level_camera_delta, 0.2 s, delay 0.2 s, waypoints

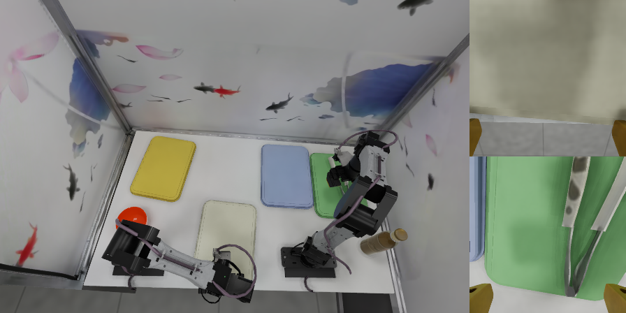R 434 866 397, 1 100 -1, 98 -1 19, 80. L -32 951 45, 1 100 0, 100 -1 0, 93. Camera 979, 1 86 51, 100 -1 0

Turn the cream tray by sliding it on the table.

R549498517501518502499 L495510494500500503501
